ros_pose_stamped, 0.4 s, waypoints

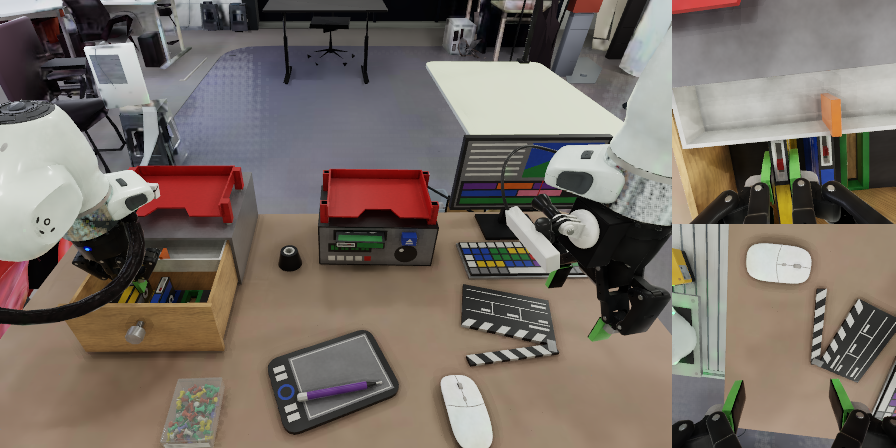R 311 -292 202, 0 0 -100, 98 18 0, 80. L 469 358 87, 17 1 -99, 0 -100 -1, 16. Camera -9 15 598, 78 -1 -62, -1 -100 0
right_pose: {position: {x: 0.3108, y: -0.2921, z: 0.2023}, orientation: {x: -0.641, y: -0.767, z: -0.001, w: 0.001}}
right_gripper: {position: 0.0796}
left_pose: {position: {x: 0.4693, y: 0.3584, z: 0.0874}, orientation: {x: -0.996, y: 0.002, z: -0.084, w: 0.005}}
left_gripper: {position: 0.0159}

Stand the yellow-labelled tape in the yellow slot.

right_pose: {position: {x: 0.3109, y: -0.2921, z: 0.2025}, orientation: {x: -0.641, y: -0.767, z: -0.002, w: 0.001}}
right_gripper: {position: 0.0799}
left_pose: {position: {x: 0.4683, y: 0.3590, z: 0.0677}, orientation: {x: -0.996, y: 0.005, z: -0.085, w: 0.002}}
left_gripper: {position: 0.0005}
